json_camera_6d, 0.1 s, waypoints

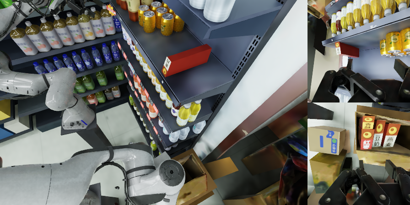R 59 386 717, 3 57 82, 84 -46 28, 52. L -245 -412 716, 84 43 35, 20 -83 53, 88. Camera 545, 0 -53 -85
{"right": {"position": [0.059, 0.386, 0.717], "rotation": [-0.536, -0.683, 0.496, 0.844, -0.455, 0.284], "gripper": 0.052}, "left": {"position": [-0.245, -0.412, 0.716], "rotation": [-0.510, 0.371, 0.776, 0.202, -0.825, 0.527], "gripper": 0.088}}

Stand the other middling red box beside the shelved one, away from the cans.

{"right": {"position": [0.061, 0.415, 0.765], "rotation": [-0.551, -0.681, 0.482, 0.834, -0.466, 0.295], "gripper": 0.052}, "left": {"position": [-0.245, -0.412, 0.716], "rotation": [-0.509, 0.370, 0.777, 0.207, -0.824, 0.528], "gripper": 0.088}}
